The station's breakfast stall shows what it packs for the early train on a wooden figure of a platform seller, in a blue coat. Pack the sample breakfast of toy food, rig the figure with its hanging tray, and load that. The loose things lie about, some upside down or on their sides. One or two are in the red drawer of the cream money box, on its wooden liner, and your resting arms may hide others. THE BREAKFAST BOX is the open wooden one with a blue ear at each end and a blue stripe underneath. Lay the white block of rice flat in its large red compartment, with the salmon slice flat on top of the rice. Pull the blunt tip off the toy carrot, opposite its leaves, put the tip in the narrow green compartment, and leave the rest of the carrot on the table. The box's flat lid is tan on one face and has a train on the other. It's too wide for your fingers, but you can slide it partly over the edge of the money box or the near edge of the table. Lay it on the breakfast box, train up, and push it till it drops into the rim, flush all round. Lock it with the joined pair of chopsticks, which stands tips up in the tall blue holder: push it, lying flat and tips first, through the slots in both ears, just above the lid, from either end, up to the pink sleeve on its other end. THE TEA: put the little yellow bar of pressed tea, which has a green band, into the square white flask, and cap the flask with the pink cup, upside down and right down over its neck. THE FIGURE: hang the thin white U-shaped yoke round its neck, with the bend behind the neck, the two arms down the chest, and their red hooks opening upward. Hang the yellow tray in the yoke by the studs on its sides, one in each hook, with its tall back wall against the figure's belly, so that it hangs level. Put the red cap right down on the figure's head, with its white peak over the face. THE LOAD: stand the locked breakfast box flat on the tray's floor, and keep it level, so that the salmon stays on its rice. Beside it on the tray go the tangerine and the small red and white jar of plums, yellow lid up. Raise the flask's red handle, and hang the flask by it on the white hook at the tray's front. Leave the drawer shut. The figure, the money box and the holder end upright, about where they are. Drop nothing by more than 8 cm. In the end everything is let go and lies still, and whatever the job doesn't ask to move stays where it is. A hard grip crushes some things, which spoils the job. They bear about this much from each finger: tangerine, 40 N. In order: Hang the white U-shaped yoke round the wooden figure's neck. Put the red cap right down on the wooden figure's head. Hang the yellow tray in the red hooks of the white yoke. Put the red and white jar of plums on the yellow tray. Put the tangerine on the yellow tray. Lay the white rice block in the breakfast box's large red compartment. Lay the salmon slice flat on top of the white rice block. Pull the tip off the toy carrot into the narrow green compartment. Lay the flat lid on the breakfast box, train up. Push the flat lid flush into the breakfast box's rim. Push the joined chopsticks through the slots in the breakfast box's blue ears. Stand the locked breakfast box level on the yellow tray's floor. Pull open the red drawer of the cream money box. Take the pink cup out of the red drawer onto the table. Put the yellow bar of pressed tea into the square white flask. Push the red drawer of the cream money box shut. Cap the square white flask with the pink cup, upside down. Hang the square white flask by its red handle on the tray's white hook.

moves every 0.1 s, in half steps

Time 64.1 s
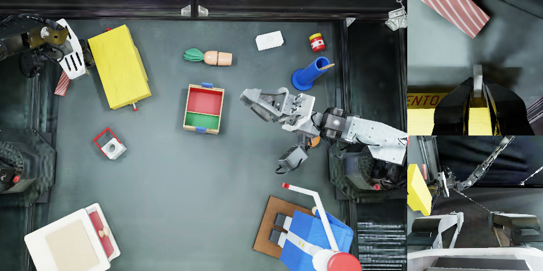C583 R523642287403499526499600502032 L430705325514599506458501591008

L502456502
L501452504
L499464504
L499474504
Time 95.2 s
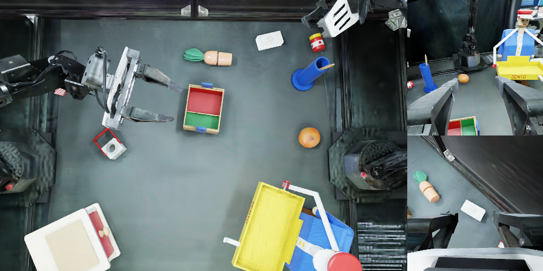C583 R566661340458584533428491431046 L494639281597501475475498403050

R596622506465544500500
R592626495465542500500
R593630489464544500500
R593628487464544500500
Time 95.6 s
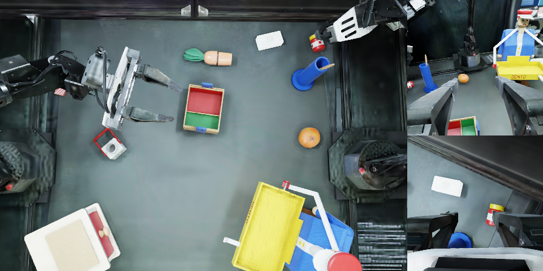C583 R583682339466591525413480455046 L494639281597501475475498403050

R575604488469536501505
R558582491476528500505
R527544494486516502500
R511522498492508501500
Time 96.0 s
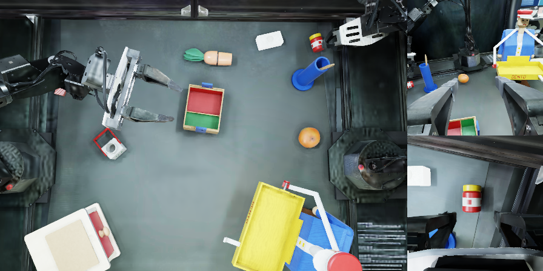C583 R593694338469593518407475471050 L494639281597501475475498403050

R500508498
R500504500
R498504498
hold
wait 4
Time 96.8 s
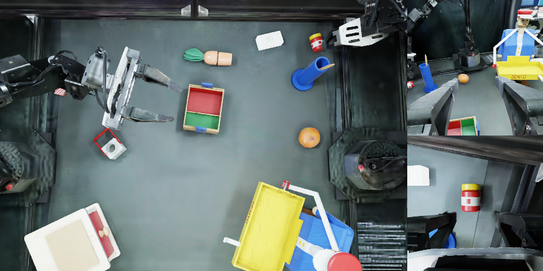C583 R593695338469594517407475473050 L494639281597501475475498403050

hold
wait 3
R491510503
R481520503
R477528502
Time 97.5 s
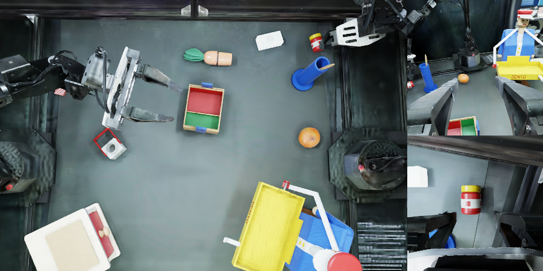C583 R592697338470594518407475473050 L494639281597501475475498403050

R480528501
R486526500
R490520498
R490518498
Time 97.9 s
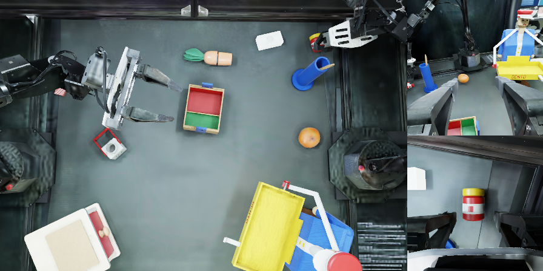C583 R590701339470594518407475474050 L494639281597501475475498403050

R490516498
R490518498
R490516498
R492512497
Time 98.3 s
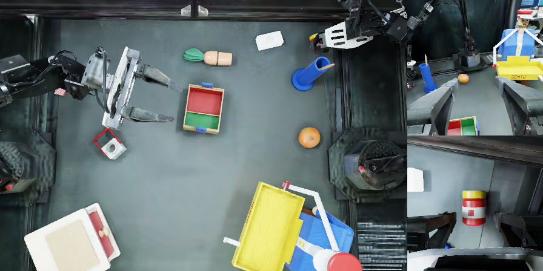C583 R589704340470594518407475474050 L494639281597501475475498403050

R497508495
R497504495
R499502496
R497500495
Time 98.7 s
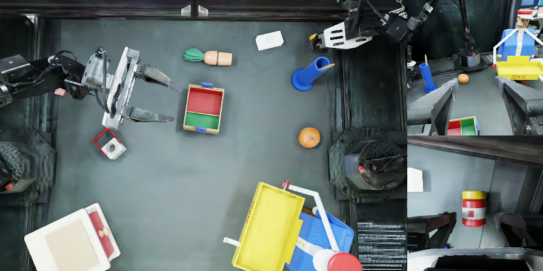C583 R588704340470594518407475474050 L494639281597501475475498403050

R497500495500498500471
R497500495500498500471
R499500496500498500482
R499500496500498500489
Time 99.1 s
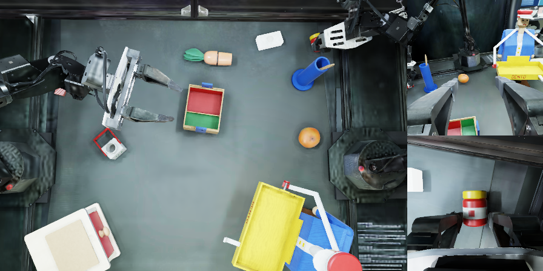C583 R588704340470594518407475474032 L494639281597501475475498403050

R499500496500498500489
R499500496500498500489
R497500495
R499500496
R499500496
R497500495
R499500496
R499500496
R497500495
R499500496
R499500496
R499500496
R499500496
R499500496
R499500496
R497500495
R499502496
R499500496
R499500496
R499500496
R499500496
R499500496
R497500495
R499500496
R499502496
R499502496
R499500496
R499490496 L496510485501496506500
R499478496 L490520472502490512500
R496446497 L482538438506484527506
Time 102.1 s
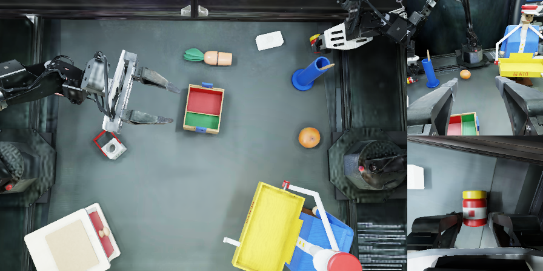C583 R588703338470594516407474473032 L492642279598507480480498402051

R496418501506498501490 L474556411506478537506
R475384506526492502490 L475552417506480536505
R455362505542486503490 L480544438504486527500
R435352499554482505490 L486528471502490514500
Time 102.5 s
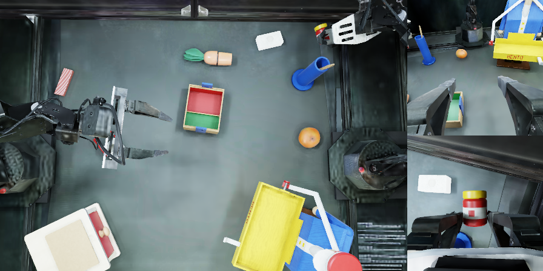C583 R583684338467590528409478465032 L489648267597525491491499400056

R428354492560480508490 L492518489501496508500
R423358487559480514490 L497512495
R416362482556480515490 L498510498
R400386469552476519490 L499508496
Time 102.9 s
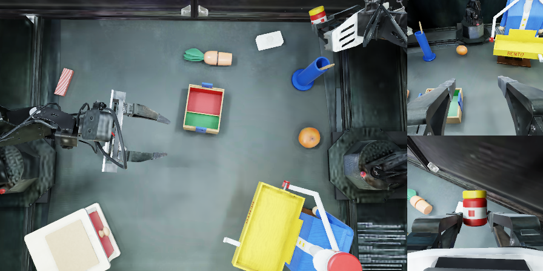C583 R571662336458576550415486449032 L488649266596526492492499400056

R384408456548470518490 L498508498
R370440440540464517490 L499506496
R366464429534462516490 L498506498
R368482417528462517490 L498508498
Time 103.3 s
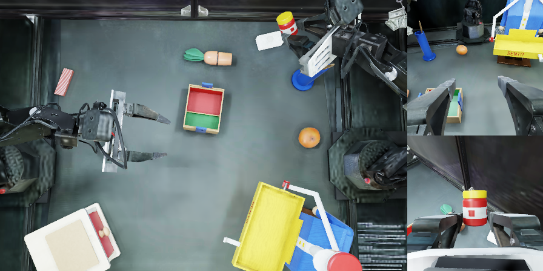C583 R546650323437555555432495427032 L488649266596527492492499400056

R373488412523462518490 L498508498
R379498401519462517490 L499506496
R385502396517462517490 L499506496
R393506387515462517490 L498508498
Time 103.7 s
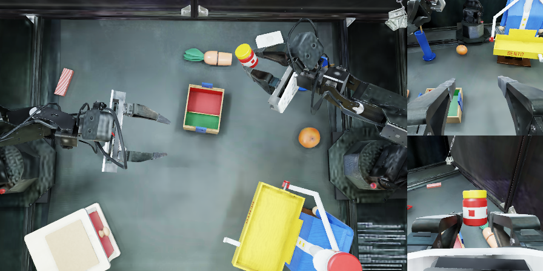C583 R525649305420541543452498412032 L488649266596527492492499400056

R398508382513460518490 L498508498
R407516375511460518490 L498508498
R412524368514456514490 L499506496
R423532364508458511490 L498506498
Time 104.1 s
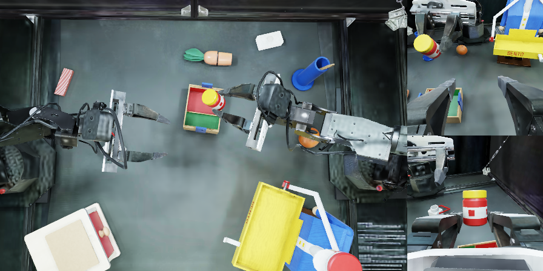C583 R509652282408531524475501403032 L488649266596527492492499400056

R435536368504462511490 L498508498
R455528401503472509490 L498506498
R469520432501480506490 L498506498
R483510467499490504490 L498506498
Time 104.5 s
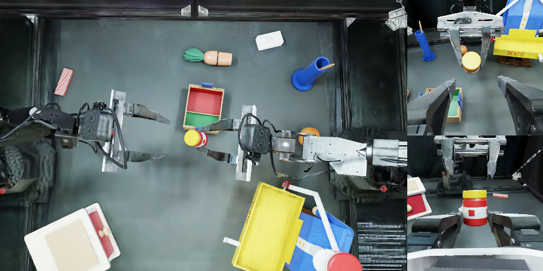C583 R502658266404527509491502400032 L488649266596527492492499400056

R490502486 L501506496
R494498497 L498506498
R496498499 L500506498
R496498501 L500506498
R496498501 L498506498
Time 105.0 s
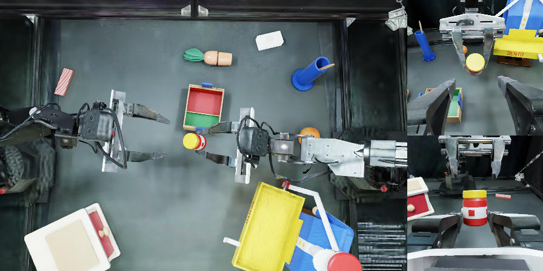C583 R501658265404527508492502400032 L488649266596527492492499400056

R496496499 L500506498
R496498499 L498506498
R496498501 L498506498
R496500501 L498506498
R496498499 L498506498
R496496501 L498506498
L500504498
R498496502 L500504498
R496496501 L500506498
R496498501 L500504500
R496496501 L500504498
R496498499 L500504498
R496498501 L498506498
R496496501 L498506498
R496496499 L498506498
R498496502 L500504498
R496496499 L500504498
R496496499 L500504498
R496498501 L500504498
R496498501 L509506497
R496496499 L519506497
R496496501 L533510495502500502500
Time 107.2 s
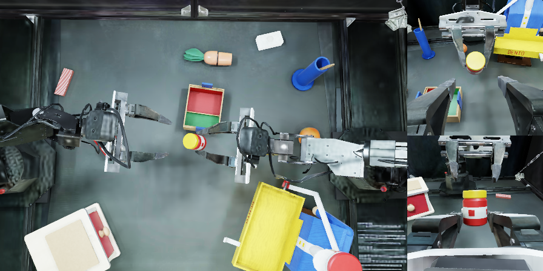C583 R501658265404527508492502400032 L490651266596528492492499400056

R496496501 L543504495
R496498501 L535500498
R496498499 L531498497502498498500
R496496499 L530498501
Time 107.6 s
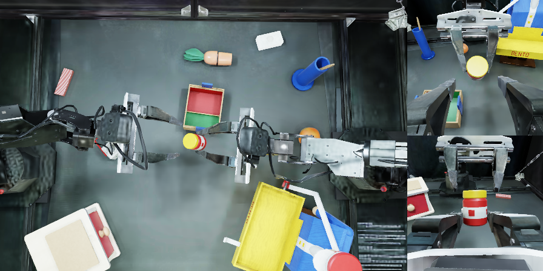C583 R501658265404527508492502400032 L495653266596529494494499400056

R496496501 L529498497
R496498499 L527496498502500500500
R496498499 L521494497
R496496501 L521496497
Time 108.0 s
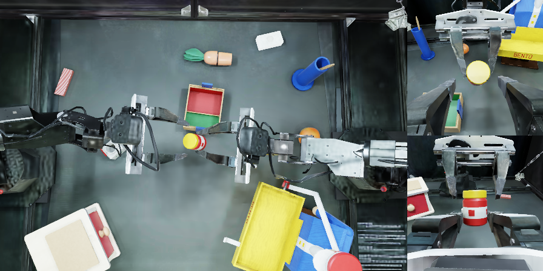C583 R501658265404527508492502400032 L498654266595530494494499400056

R496498501 L521494495
R496498501 L523494498
R498496502 L517492497
R498496500 L511492496
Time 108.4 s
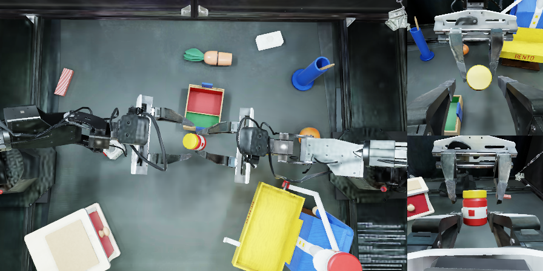C583 R501658265404527508492502400032 L501654266595530494494499400056

R498496500 L507490497
R498496500 L507490497
R498496502 L507490497
R498496502 L507492497504502499464
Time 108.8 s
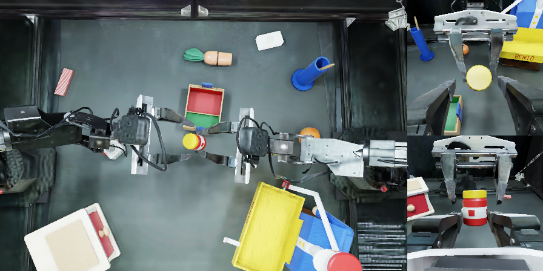C583 R501658265404526508492501400032 L501654266595530495495499400050

R498496500 L507492497504502499465
R498496502 L507490497505502497477
R498496500 L504490499505502497489
R496496499 L504490501502500498490
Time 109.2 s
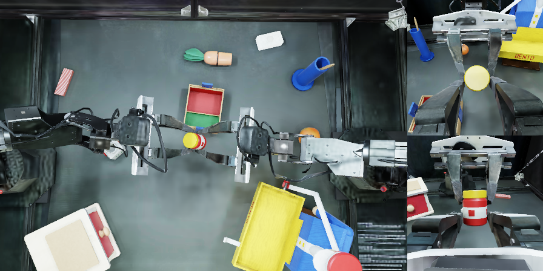C583 R501658265404526508492501400032 L501654266595530494494500400032

R496496497 L504490499502502498490
R496496499 L504490499
R498496500 L506490501
R496496497 L504490499
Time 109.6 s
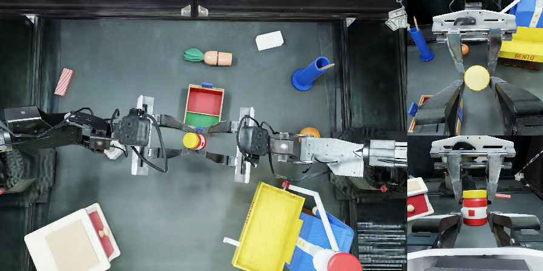C583 R501658265404526508492501400032 L501655266595530494494500400032

R496496499 L504490499
R496496499 L504490499
R496496499 L504490499
R496496499 L504490499
R496496497 L504490499
R496496497 L504492499
R496496499 L504490499
R496496499500500500504 L504490499
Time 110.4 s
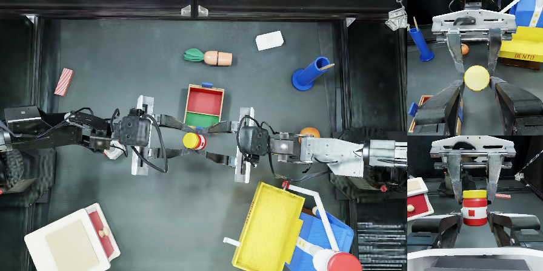C583 R501658265404526508492501400032 L501655266595531494494500400032

R496496499 L504490499
R496496499500500500490 L504490499
R496494497 L504492499
R496498497 L504492499
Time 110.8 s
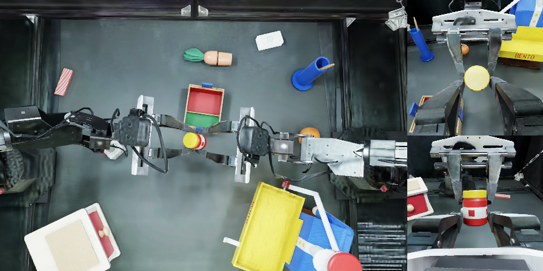C583 R501658265404527508492502400032 L501654266595531494494501400032

R496496497500500502514 L504492499
R496496497500500502505 L504492499
R496496497 L502496500
L498504498
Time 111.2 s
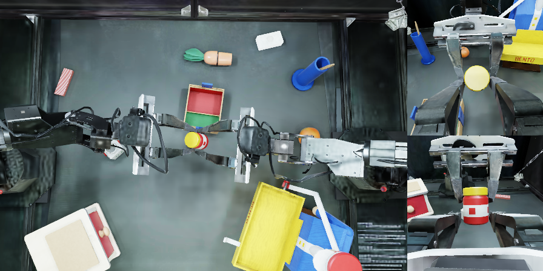C583 R501658265404526508491501400037 L502653266595529494493501400032

R496500497 L498504498
L498506498
L498504498
R498500498500498500512 L496504499
R496500499500498500512 L498504498
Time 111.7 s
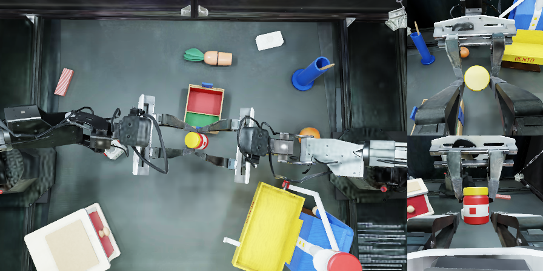C583 R501658265404526508492501400044 L502653266595529494493501400032

R498498500500500500507 L498506500
L498506500
L498506500
R498496500 L498506500
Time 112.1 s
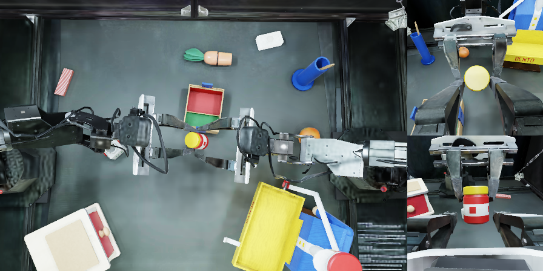C583 R501658265404526508492501400048 L502653266595529494493501400032

L498506500
R498496500 L498506500
L498506500
R498496500 L496506499
R498496500 L498504500
R496494499 L496506499
R498496500 L496506499
R512490498 L507508483502500502490
R527488496 L517506470503500505490
R560480496499500496505 L542510432506502511490
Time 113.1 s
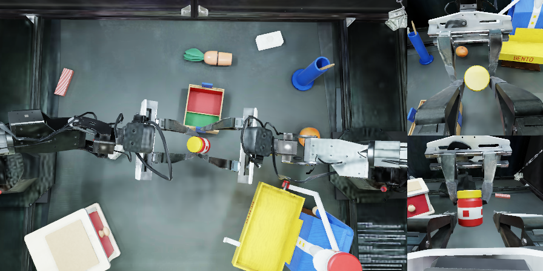C583 R504657264404527508492501400049 L504654263595531495494503400032

R588476494497502491505 L560510407508504515490
R602474509486510473500 L575512375509506522490
R603480527475520455500 L582516349508510526490
R598486545469528442500 L582518321503516529490
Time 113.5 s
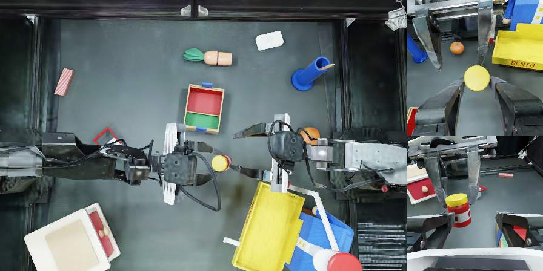C583 R521655262412547507489494401055 L517656249590545499494508401032

R586484555469532440500 L584510301503520529490
R583496536470526438500 L582506335499516530490
R584502522468522438500 L584504374495510530490
R583510524468522438505 L580502384489512529490
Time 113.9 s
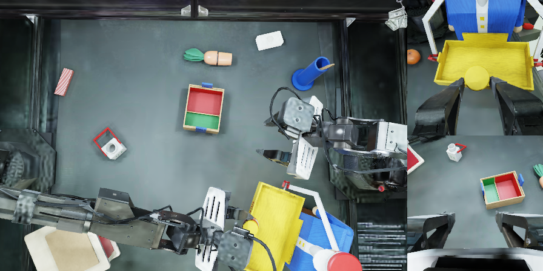C583 R537655268437577507470484406055 L533660219579561489481507402032

R583518524468522438505 L574500383488516526490
R582534522468522438505 L555494410489514516490
R584544522468522438500 L537490437490512511490
R582560522468522438500 L519482471495506503490
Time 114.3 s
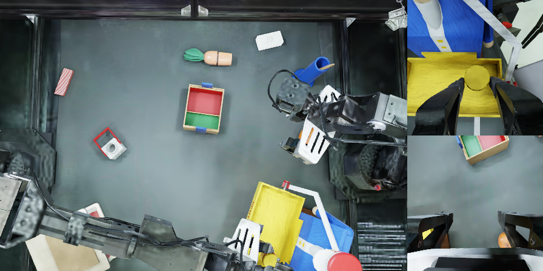C583 R550661271467594498454482413060 L542663204570569480473499404032

R584572522468522436500 L510478491
R584590520468522436500 L504476501
R584604520468524436500 L502476502
R588614517468522436505 L500478502
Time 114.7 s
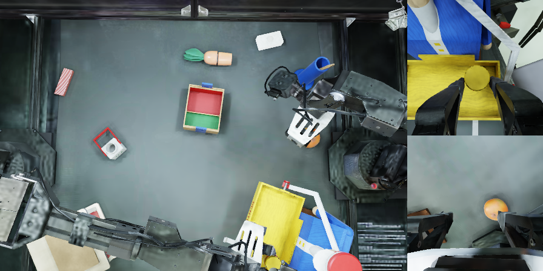C583 R566678275507598479436489424061 L543663203569570479472498404032

R590616517468522436505 L500478502
R575590512474518447500 L500478502
R560566508480514460500 L499478504
R536534502489508478500 L500478502
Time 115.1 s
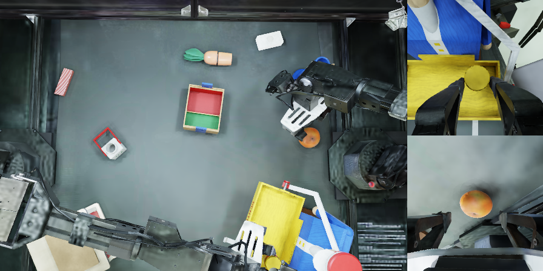C583 R577693277531588464427498432065 L543663203569570479472498404032

R520516501494504489500 L500478502
R512504500497502493500 L500478502
R510502500 L502474502
R508500499 L502476502
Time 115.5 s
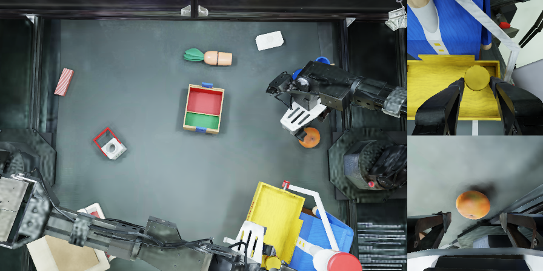C583 R578695277533587463427499432065 L543663203569569479472498404032

R508498499 L500478502
R508498499 L500480502
R508500499 L500480502
R506498499 L498480502
R508498499 L500480502
R508500501 L499480504
R508500501 L499480504
R508500499 L499480504
R508498501 L499480504
R508498499 L499480504
R506498499 L500480502
R506498499 L500482502
R508498501 L500484500
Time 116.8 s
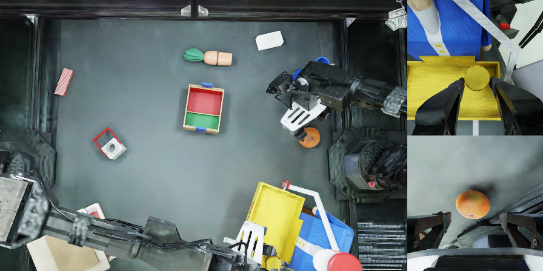C583 R578695277533587463427499432065 L543662203569569479472498404032

R506498501 L500486502
R506498499 L500486502
R506498499 L500486502
R506498499 L500486502
R506498501 L500486502
R506498501 L500486500
R506498501 L500486502
R508500499 L500488500
R508498501 L502490500
R506500499 L502496498
R506500499 L506500499
R506500501 L504502499
R504500499 L505506495
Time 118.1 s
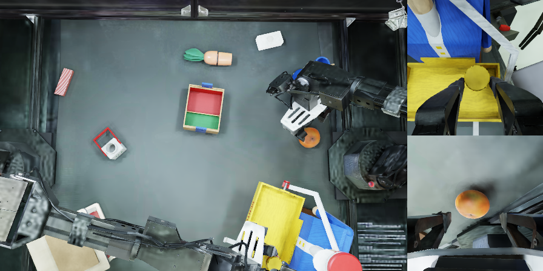C583 R578695277533587463427499432065 L543661203570568479472498404032

R504500499 L509514495
R504500499 L509516495
R504500499 L509520493
R504500499 L509524493
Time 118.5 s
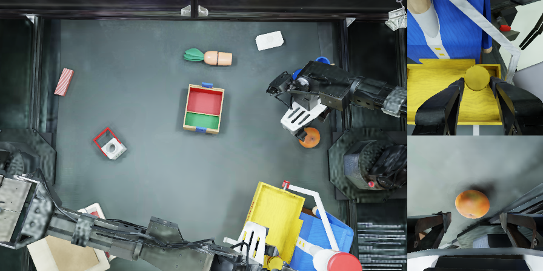C583 R578695277533587463426499432065 L544663203570568479472499404032

R506500501 L507522493
R504500501 L507522493
L509520493
L509520493
